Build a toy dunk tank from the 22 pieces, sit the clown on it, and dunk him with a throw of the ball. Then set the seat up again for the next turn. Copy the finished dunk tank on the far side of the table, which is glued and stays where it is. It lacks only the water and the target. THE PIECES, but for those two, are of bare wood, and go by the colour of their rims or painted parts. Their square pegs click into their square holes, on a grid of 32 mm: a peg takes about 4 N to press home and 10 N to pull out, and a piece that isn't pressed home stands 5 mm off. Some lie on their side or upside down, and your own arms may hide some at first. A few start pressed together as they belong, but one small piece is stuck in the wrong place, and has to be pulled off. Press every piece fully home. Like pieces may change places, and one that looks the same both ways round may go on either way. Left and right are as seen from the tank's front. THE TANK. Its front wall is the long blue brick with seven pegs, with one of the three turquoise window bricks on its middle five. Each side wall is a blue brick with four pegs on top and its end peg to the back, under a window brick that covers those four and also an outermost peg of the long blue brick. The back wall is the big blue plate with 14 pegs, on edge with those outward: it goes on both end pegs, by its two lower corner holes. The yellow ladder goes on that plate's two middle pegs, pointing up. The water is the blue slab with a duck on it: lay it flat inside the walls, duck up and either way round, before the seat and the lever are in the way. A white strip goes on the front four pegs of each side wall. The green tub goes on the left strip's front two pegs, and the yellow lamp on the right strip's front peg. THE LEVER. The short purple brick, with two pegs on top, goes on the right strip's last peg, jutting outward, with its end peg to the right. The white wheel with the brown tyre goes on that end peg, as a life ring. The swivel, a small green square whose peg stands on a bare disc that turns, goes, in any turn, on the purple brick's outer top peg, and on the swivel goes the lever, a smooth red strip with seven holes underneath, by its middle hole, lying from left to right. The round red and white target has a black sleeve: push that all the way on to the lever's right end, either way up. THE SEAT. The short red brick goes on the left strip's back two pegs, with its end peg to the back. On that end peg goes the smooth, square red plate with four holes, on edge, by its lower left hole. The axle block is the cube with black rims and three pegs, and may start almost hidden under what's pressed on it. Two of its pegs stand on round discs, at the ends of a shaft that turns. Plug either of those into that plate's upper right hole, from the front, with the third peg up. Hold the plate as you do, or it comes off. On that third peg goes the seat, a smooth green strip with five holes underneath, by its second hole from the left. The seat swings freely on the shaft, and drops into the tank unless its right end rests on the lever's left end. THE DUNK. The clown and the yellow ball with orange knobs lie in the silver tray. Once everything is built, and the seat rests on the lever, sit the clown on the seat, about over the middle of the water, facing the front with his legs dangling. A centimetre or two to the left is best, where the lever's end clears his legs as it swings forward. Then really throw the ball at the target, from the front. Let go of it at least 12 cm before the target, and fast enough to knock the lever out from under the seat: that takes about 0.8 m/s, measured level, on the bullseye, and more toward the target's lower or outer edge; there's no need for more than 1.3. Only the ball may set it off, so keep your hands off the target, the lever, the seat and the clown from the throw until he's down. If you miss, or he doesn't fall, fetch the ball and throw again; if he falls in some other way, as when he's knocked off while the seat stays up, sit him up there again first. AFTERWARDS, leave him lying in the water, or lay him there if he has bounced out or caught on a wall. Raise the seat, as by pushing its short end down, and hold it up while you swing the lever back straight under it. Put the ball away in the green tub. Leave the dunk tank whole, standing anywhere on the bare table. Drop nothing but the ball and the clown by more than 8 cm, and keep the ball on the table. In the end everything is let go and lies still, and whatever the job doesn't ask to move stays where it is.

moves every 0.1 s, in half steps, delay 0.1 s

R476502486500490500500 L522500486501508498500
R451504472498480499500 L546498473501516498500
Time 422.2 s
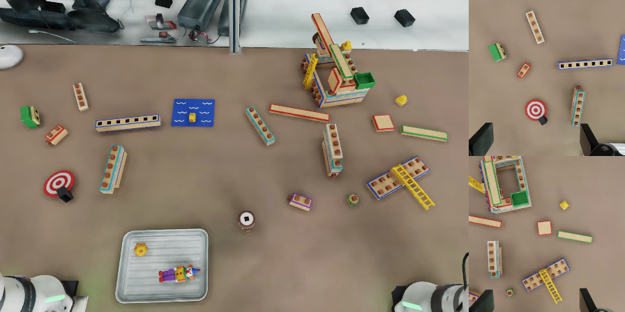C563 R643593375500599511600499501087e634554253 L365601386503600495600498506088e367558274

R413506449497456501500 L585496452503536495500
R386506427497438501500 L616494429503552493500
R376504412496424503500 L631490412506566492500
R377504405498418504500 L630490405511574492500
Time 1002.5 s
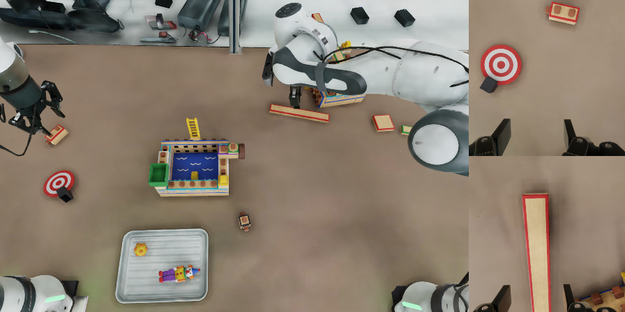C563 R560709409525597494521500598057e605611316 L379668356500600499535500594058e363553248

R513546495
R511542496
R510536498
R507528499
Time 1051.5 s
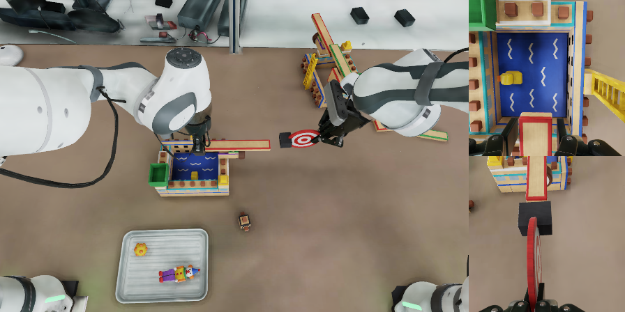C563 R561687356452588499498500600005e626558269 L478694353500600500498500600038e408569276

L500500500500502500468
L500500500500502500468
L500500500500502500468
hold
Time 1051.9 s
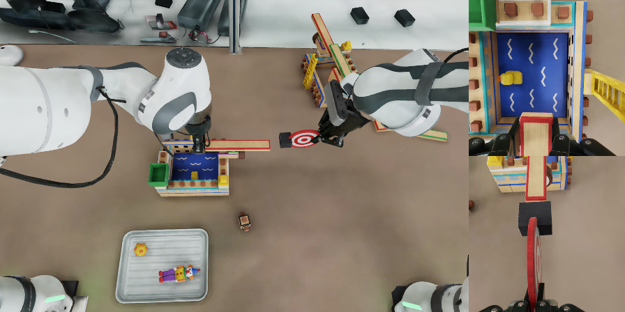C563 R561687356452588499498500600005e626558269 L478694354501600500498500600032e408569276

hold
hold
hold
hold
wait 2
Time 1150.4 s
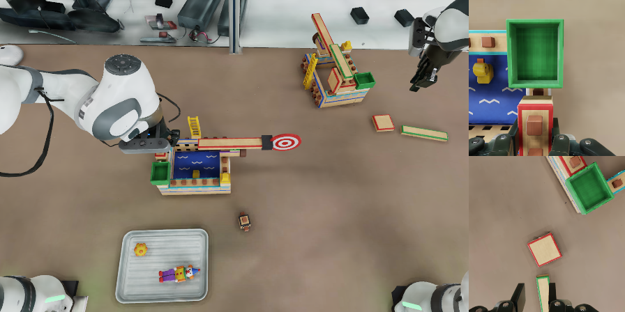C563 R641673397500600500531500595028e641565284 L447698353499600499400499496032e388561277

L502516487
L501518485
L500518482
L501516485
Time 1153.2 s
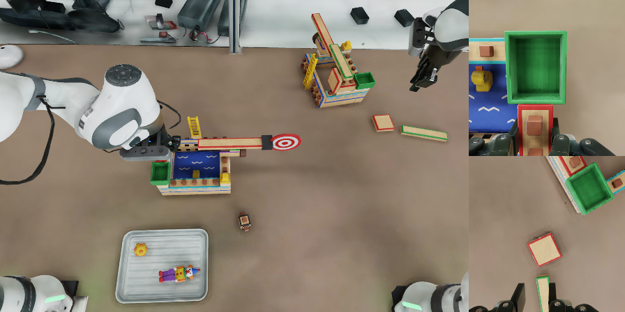C563 R641673397500600500531500595028e641565284 L447701350500600501400500496032e388561277

L498514495
L500512496
L500512496
L500512496
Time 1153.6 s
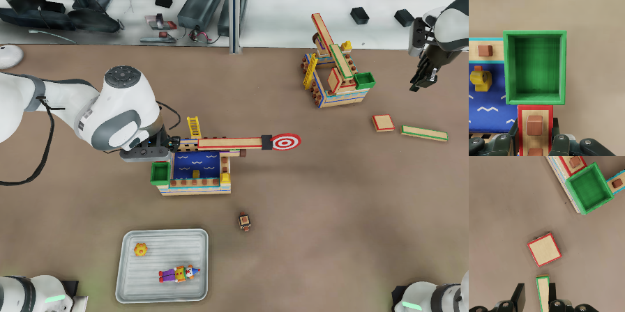C563 R641673397500600500531500595028e641565284 L447701349500600501400500495032e388561277

L500512496
L500512496
L500512496
L502510496
L503508499
L503506499
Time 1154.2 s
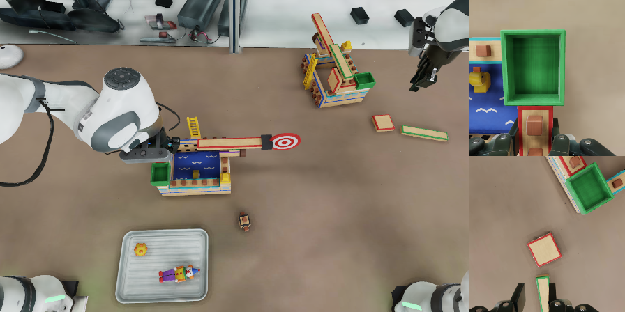C563 R641673397500600500531500595028e641565284 L447702349500600501400500495032e388561277

L503506499
L503506499
L503506499
L503506499
L503506499
L503506499
L503506499
L503506499
L502506501
L504504502
L504502502
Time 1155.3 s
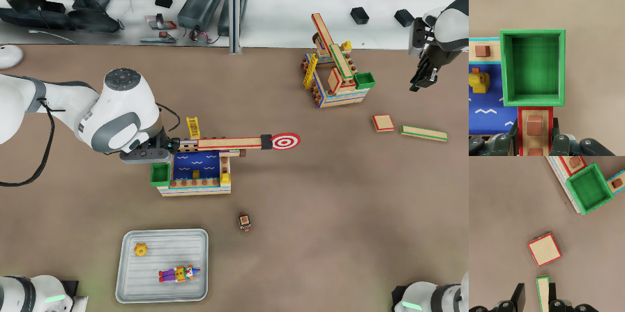C563 R641673397500600500531500595028e641565284 L447702349500600501400500495032e389561277

L504502502
L504502502
L504502502
L504502502
L504502502
L504502502
L504502502
L501512498497500501490
L498520495
L497528492496500503490
L494536488
L494544484496498505490
L492552480494498504490
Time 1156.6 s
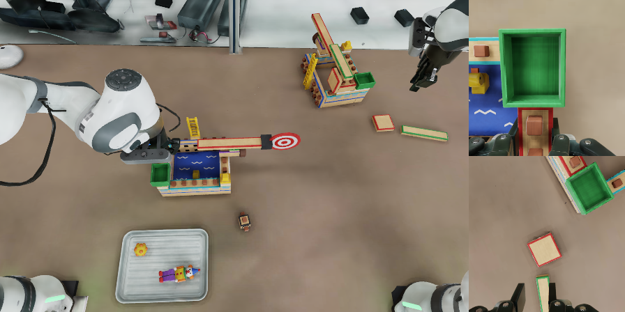C563 R641673397500600500531500595028e641565284 L447703349499600501400499495032e389562277

L492548480494498504490
L491544482494498504490
L491544482494498504490
L491544482494498504490
L494534486496498503490
L494524488
L497516492499498502490
L500506496500498500490
L500506496
L500506496
L500506496
L500506496
L500506496
L500506496
L500506496
L500506496
L500506496
L500506496
L500506496
L500506496
L500506496
L499504497
L499502497
L499502497500500500524
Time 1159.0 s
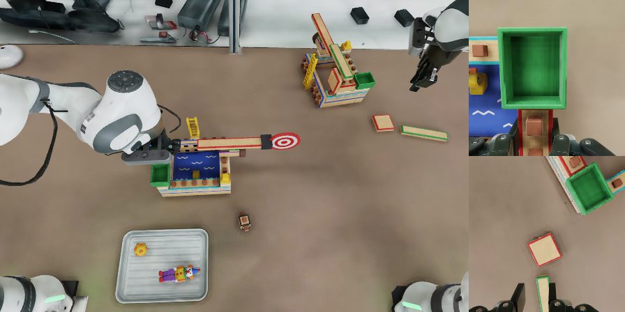C563 R641673397500600500531500595028e641565284 L447704349499600501400499494032e389562278

L499502497500500500524
L499502497500500500524
L501500498500500500518
L502492505503498499507
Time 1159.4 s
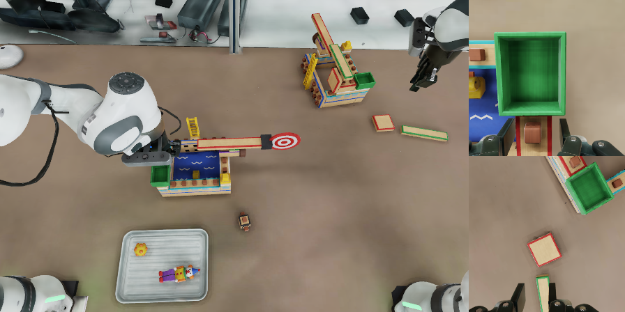C563 R641673397500600500531500595028e641565284 L447706347498600500400498495053e390562278

L502486510
L501484512
L501484512
L501484512
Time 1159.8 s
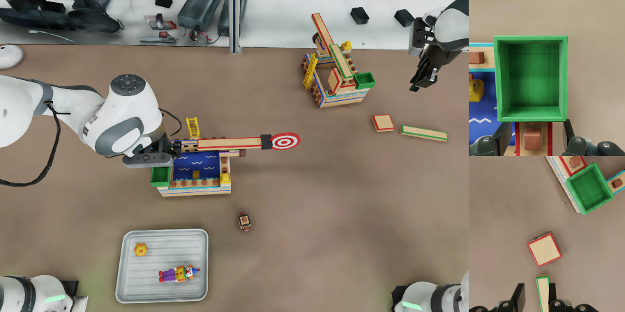C563 R641673397500600500531500595028e641565284 L447706347498600499400498494056e390563279

L501484512
L499484511
L498484508
L497486507
L496490505
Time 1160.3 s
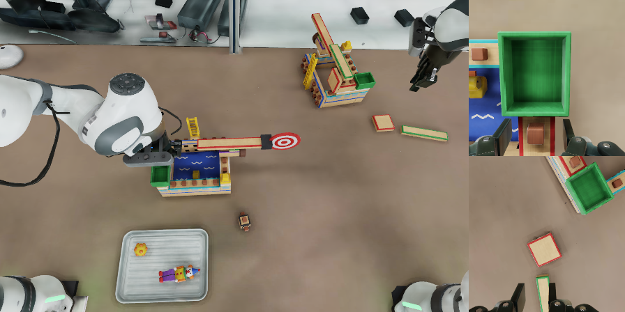C563 R641673397500600500531500595028e641565284 L447705348499600501400499494056e390562278

L496494500
L496500498
L495502497
L495502496
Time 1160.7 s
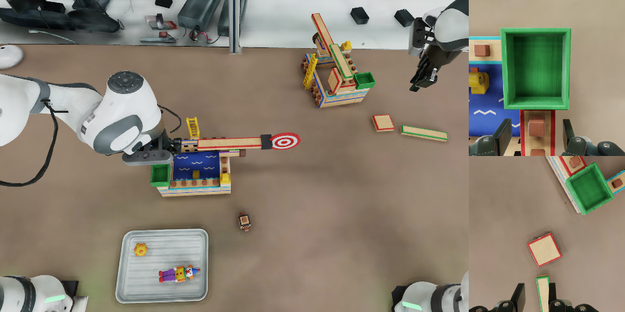C563 R641673397500600500531500595028e641565284 L447704349499600501400499494056e389562278

L495502496
L495502496
L495502496
L495502496
L495502496
L495502496
L495502496
R503524499500492500540 L497502496
R504548500500484500540 L497502496
R506584501500466500540 L497500496
R510610503500450500540
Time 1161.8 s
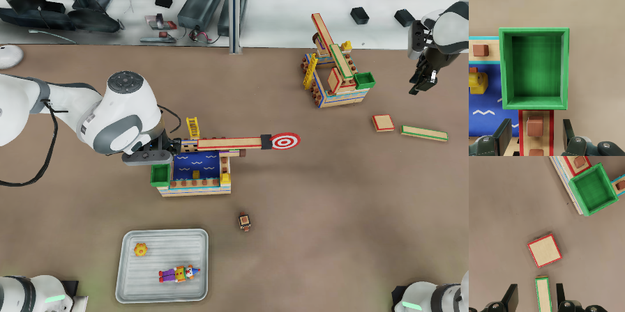C563 R640676396500600500526500597049e642565285 L447704349499600501400499494056e389562278

R513626504498444499532
R517630506499442497519
R516616508500458496506
R513602511501472494500
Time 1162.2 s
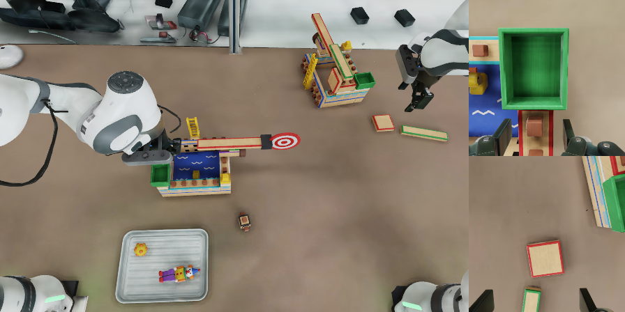C563 R641691396497600500503500600087e644569290 L447704348499600501400499494056e389562278

R509578509501484494500
R509558509499490493500
R510534507499494493500
R512516508500494491500
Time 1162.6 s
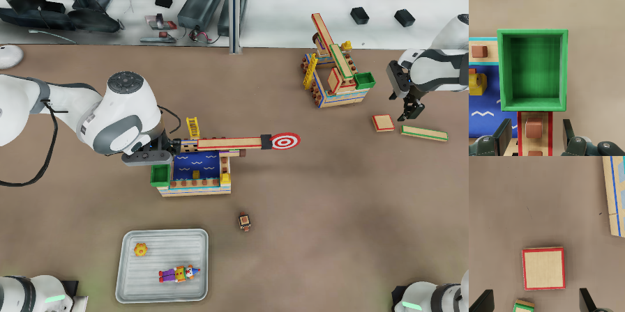C563 R641705396496600499493501600087e647574296 L447704348499600501400499494056e389562278

R514506509502496492500
R514504509502496492500
R514504509502496492500
R513504506500496491500
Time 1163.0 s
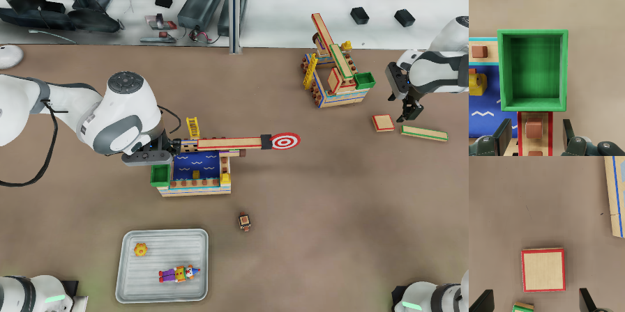C563 R641706396496600500493500600087e647575296 L447704348499600501400499494056e389562278

R513504506500496491500
R513506506500496491500
R513504506500496491500
R513506506500496491500
R513506506500496491500
R513506506500496491500
R513504506500496491500
R513506506500496491500
R508504506501498494500
R506504505
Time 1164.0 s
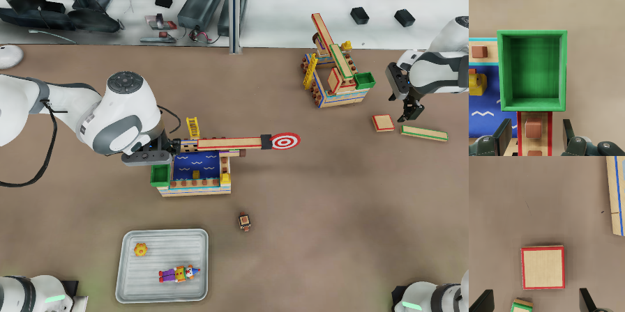C563 R642706396498600500492500600087e647575296 L447704348499600501400499494056e389562278

R506504505
R506504505
R506504505
R506504505
R505504504
R502504505
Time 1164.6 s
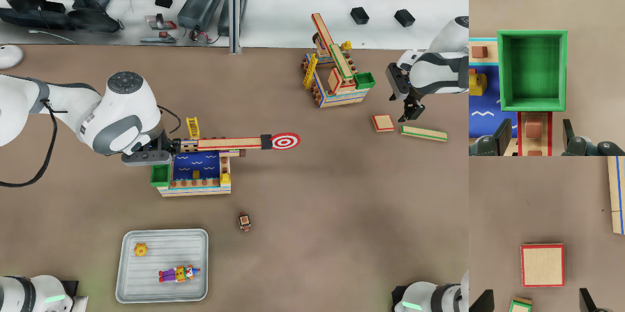C563 R642706396499600500491500600087e647575296 L447704348499600501400499494056e389562278

R500504504
R500504504
R500504504
R500504504
R498504504
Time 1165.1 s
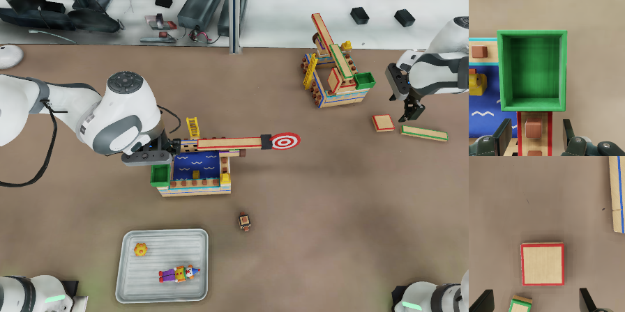C563 R643706396500600500490500600087e647575296 L447704348499600501400499494056e389562278

R498502504
R498502504
R500500504
R500500504
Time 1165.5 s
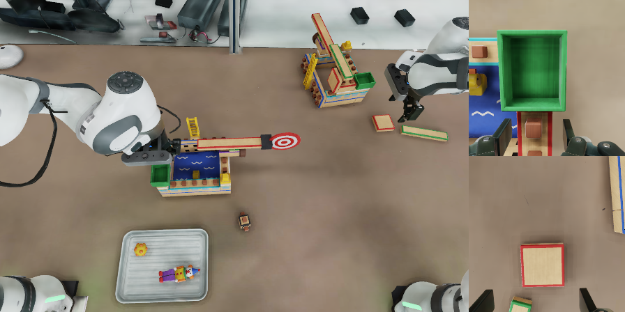C563 R643706396500600500491500600087e647575297 L447704348499600501400499494056e389562278

R500500504
hold
hold
hold
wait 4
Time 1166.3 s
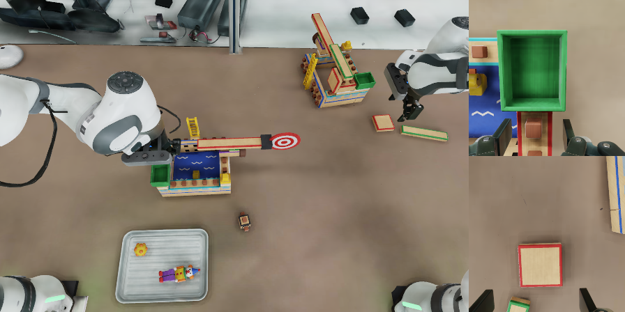C563 R643707397500600500491500600087e647575297 L447704348499600501400499494056e389562278

hold
R501528498
R498552499
R497554501
R496560503
R498552504
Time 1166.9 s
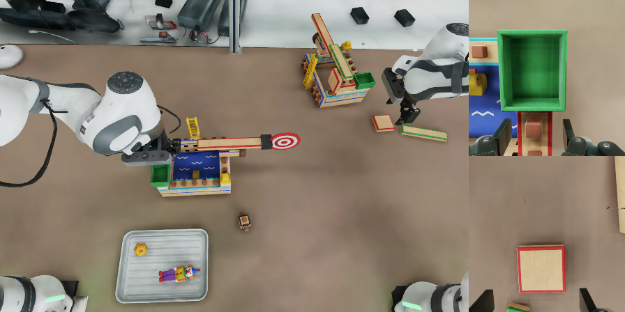C563 R643712396500600499491501600087e647578299 L447704348499600501400499494056e389562278

R500544504
R500536504
R500528504
R500522504
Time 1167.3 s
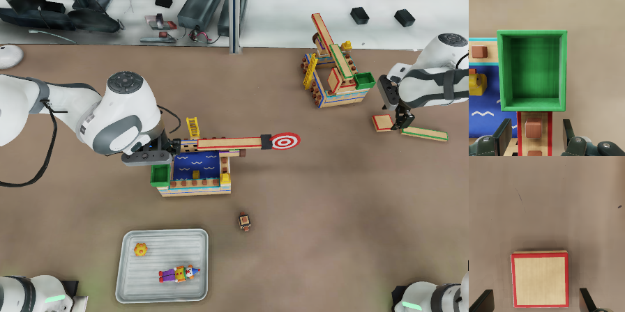C563 R643720396500600499491501600087e648581303 L447704348499600501400499494056e389562278

R500518504
R500518504
R500518504
R498518504
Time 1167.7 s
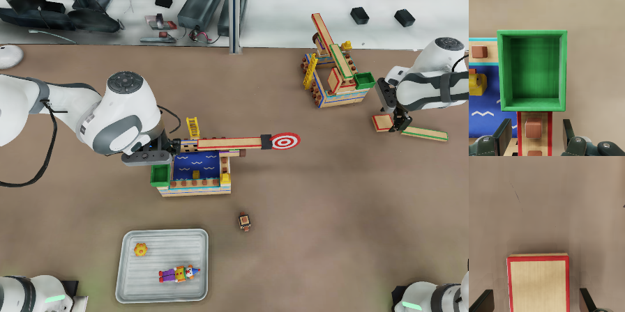C563 R643723396500600499491501600087e648583304 L447704348499600501400499494056e389562278

R498514504
R498508504
R501502503
hold
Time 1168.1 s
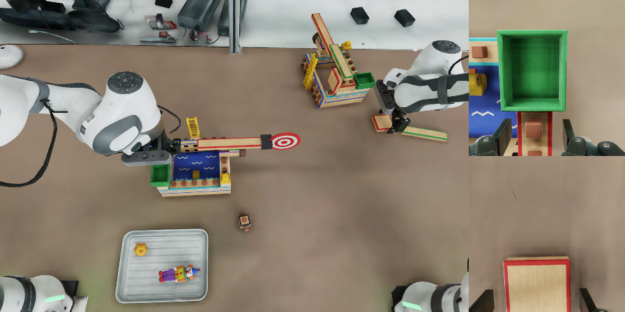C563 R642725396500600499491501600087e648584305 L447704348499600501400499494056e389562278

hold
hold
hold
hold
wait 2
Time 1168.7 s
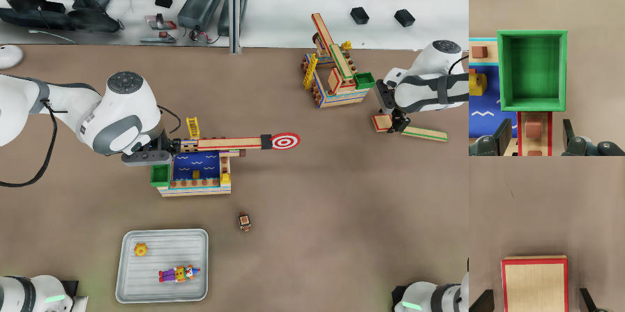C563 R643725397500600500491500600087e648584305 L447704348499600501400499494056e389562278

hold
hold
R499500497498500499460
R499500497498500499460
R499500497498500499460
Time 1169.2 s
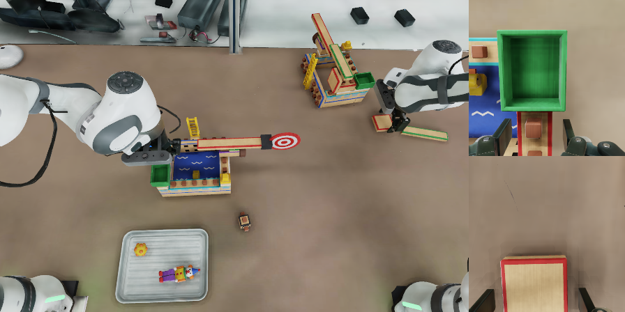C563 R643725397500600500491500600077e648584305 L447704348499600501400499494056e389562278

R499500497498500499460
R499500497498500499460
R499500497498500499460
R499500497498500499460
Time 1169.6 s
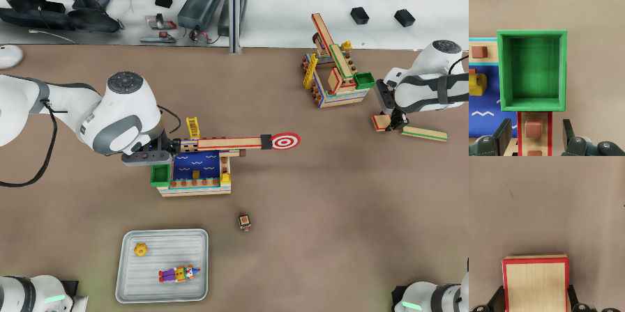C563 R643725397500600500491500600063e648584305 L447704348499600501400499494056e389562278

hold
hold
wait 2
L502476501
L503452499
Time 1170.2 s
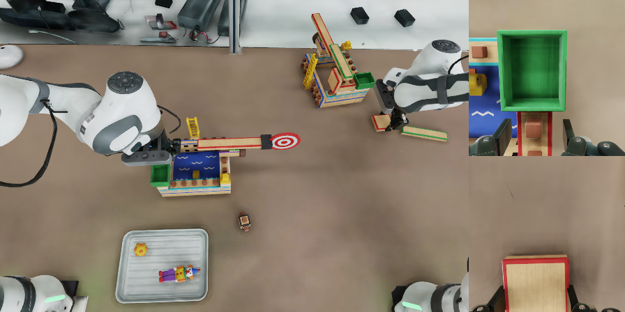C563 R642725397501600500491500600063e648584305 L447704348499600501400499494056e389562277

R501474498 L518412500
R501446498 L536378499502498496500
R470414488497498505490 L567360499504492491500
R437386479497496510490 L593358496507488486500
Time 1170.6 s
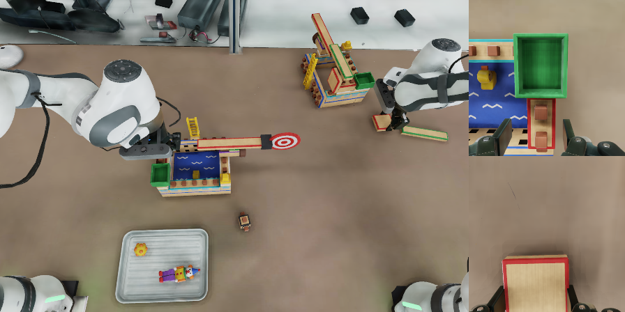C563 R643723397501600498491502600063e647583304 L449694349499600501400499493056e387559272

R392378461495494520490 L606366496507480481480
R364380446491490529490 L613376497508474479480
R355392432487486536490 L616380498507472477480
R357402429485484540490 L617382501508470475494
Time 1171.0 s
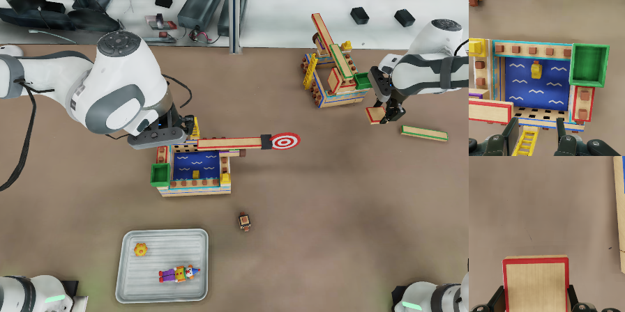C563 R627708394494600494488506599063e644576299 L464673348509599506401510487039e384556264

R359408432485484544490 L616382503506468474500
R359410434486484547490 L616380503505468471500
R357408438486484551490 L616378503503468470500
R356406440486484553490 L615378505503468470500
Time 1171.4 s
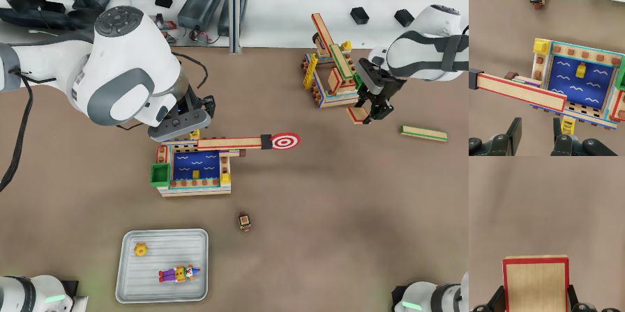C563 R603695384476595483479512597063e642572294 L482655348521597513406524475036e384556261

R356404444487484554490 L617378505502470472500
R355402450488484557490 L619378506502470472500
R354400454490486557490 L616388509501474474500
R353398456492486558490 L610398511500478478500
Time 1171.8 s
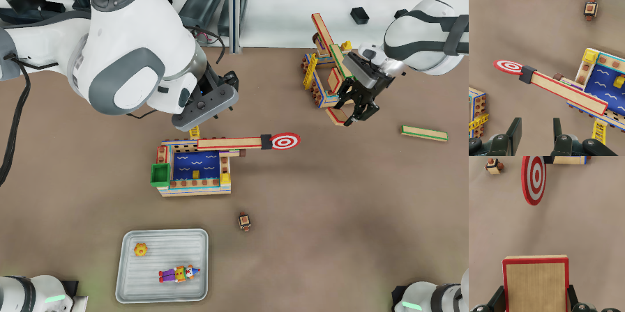C563 R581684374456585471467515593063e642570292 L498636347533593519414537464036e385556259

R352400457492488558490 L596428517499482484500
R351400459492490558490 L587456522496486489500
R351402464493492556490 L568496528498490495500
R350402466495494557490 L552522534498492499500
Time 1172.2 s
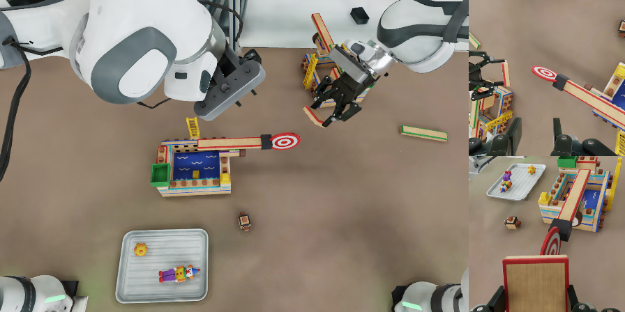C563 R558671364440570462457512590063e641570291 L510623346540589521421545459036e387556260

R356406471495496553490 L537528533499492502500
R365410473494498548490 L528520529500492500500
R387420481496500540490 L523508526501492498500
R401428490499500535490 L520500523503494499500
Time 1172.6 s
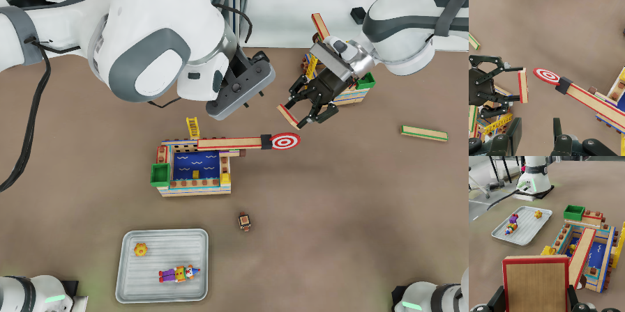C563 R537659356429555456452508587063e639570292 L513626347540590520421544458036e390557263

R424442501502502528490 L518500522503494499500
R438454508502504523490 L518500522503494499500
R458466518502506519490 L516502521503494499500
R472474522503508517490 L516502521503494499500
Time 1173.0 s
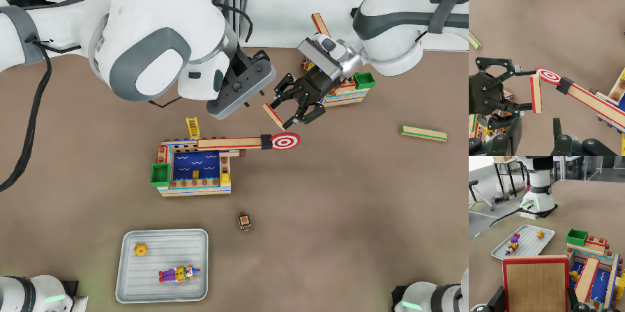C563 R527653352426549453449506586063e638571293 L513626347540589520421545458036e390557263

R479478525504508515490 L516502521503494499500
R481478526504508515490 L516502521503494499500
R482478524504508515490 L516502521503494499500
R482478524504508515490 L517504519
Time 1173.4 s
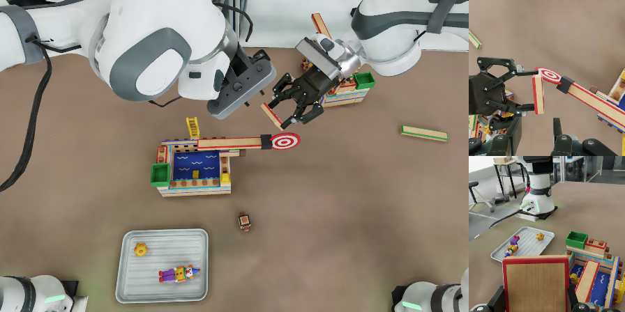C563 R527653352426548453449505586063e638571293 L514626348540589521421545458036e390558264

R482480524504508515490 L515504514
R482480524504508515490 L508504511
R482480524504508515490 L503500508
R482480524504508515490 L499498506
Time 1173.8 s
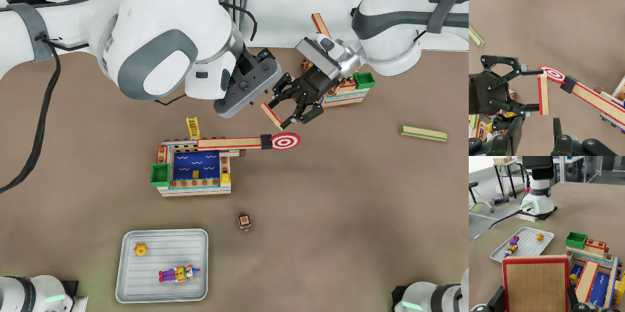C563 R526653352426548453449505586063e638571293 L516627349540589521422545457036e391558265

R482480524504508515490 L497498505
R489482519504506511490 L497498505
R494488513501504507490 L497500505
R499492506 L497500505
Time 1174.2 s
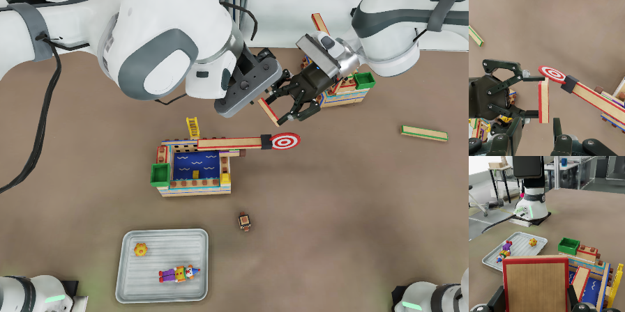C563 R524651354422545456451501587063e639571294 L516626349540589521422545457036e391558265

R501494503 L497500505
R501494503 L497500505
R501494503 L497500505
R501496503 L498500504
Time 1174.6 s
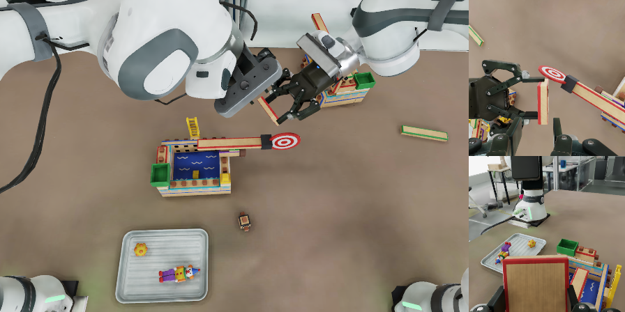C563 R524651355422544456451501587063e639571294 L516626349540589522422545457036e391558265

R501496503
R502496501
R502496501
R502496501
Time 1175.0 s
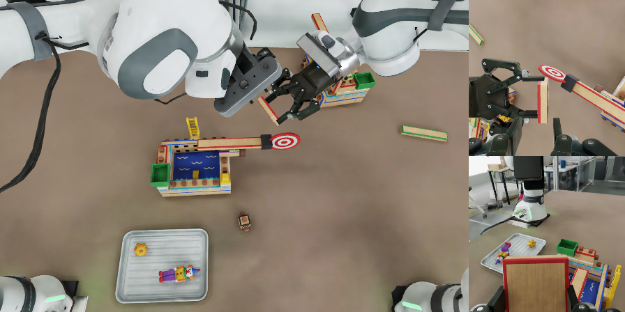C563 R524651355422544456451501587063e639571294 L515626350540589522422545457036e391558266

R502496501
R502496501
R502496501
hold
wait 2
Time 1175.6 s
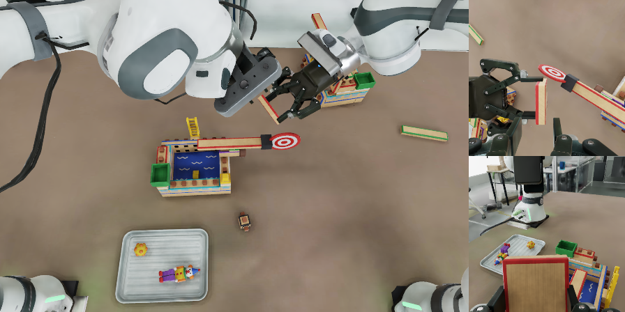C563 R524650355421544456452501588063e639571294 L516626350540589522422545457036e392559266

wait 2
L509518504
L518536509499500502500
L525554512
L529560514
L530556512499502502500
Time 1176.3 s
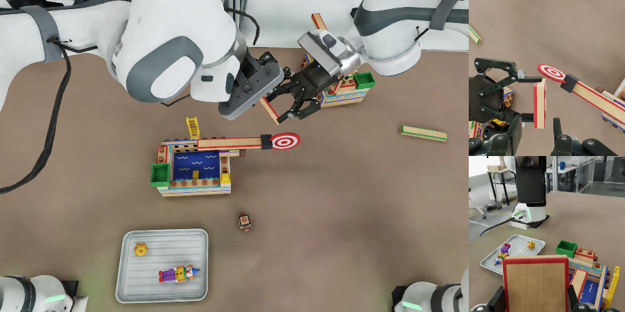C563 R524650355421544456452501588063e639571294 L517631351539589522422545456036e393560268

L526546510
L523534507
L518524504
L515518501
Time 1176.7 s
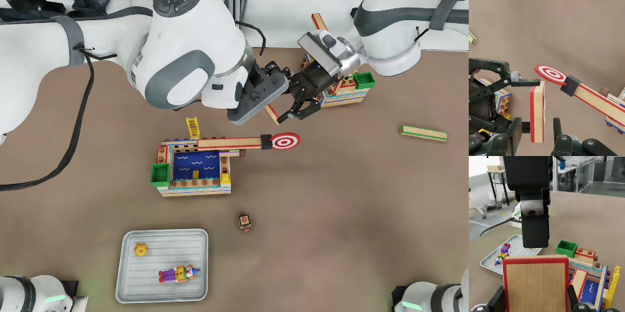C563 R524650355421544456452501588063e639571294 L520639353539590521421544457036e397562272

L512512499
L512512499
L512512499
L512516499
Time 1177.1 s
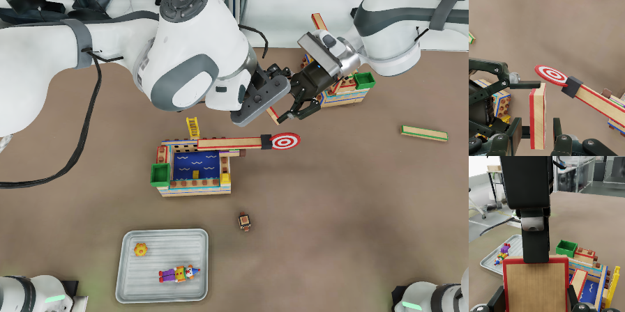C563 R524650355421544456452501588063e639571294 L522642354539590521421544457036e398563274

L512514499
L508510497
L506504496
L504500497
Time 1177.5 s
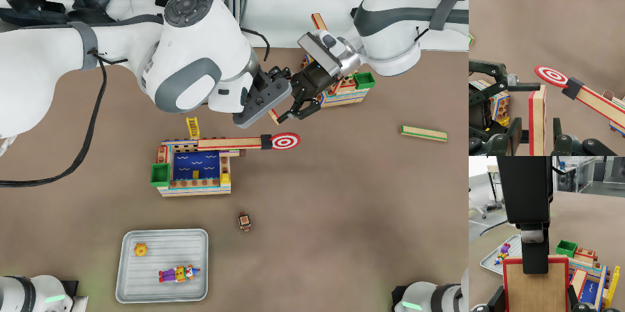C563 R524650355421544456452501588063e639571294 L523644354539590521421544457036e399564275

L504500497
L504500497
L502500496
L503500495
L503500495
L503500495
L502500496
L502500496
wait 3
